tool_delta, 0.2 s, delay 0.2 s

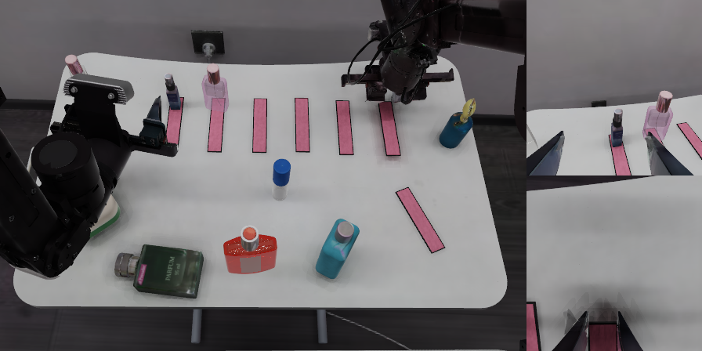R 214 668 489, 1 97 23, 100 -1 1, 22. L -178 555 402, 20 17 96, 98 -1 -21, 65. Camera 691, 1 89 45, 100 -1 0

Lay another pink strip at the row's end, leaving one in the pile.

R505501510500503502494 L500500500500500500501
